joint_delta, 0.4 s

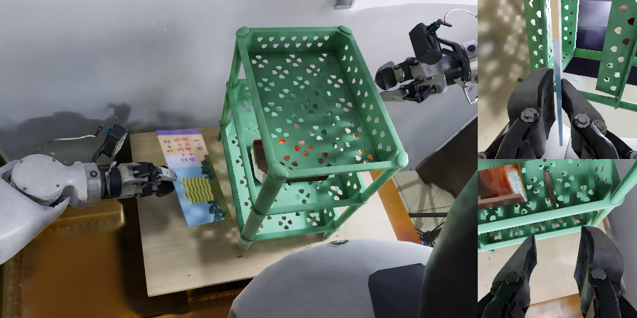R joints -126 61 77 -85 -22 -54 -53, 457 -274 292, 20 78 -59, 97 -24 0, 34. L joints 32 -30 4 -88 -59 -21 -43, 401 140 143, 14 -93 -34, 3 -34 94, 4. Camera 30 197 858, 47 -23 -85, -22 -96 15

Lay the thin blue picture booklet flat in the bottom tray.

L465443497571502526424496
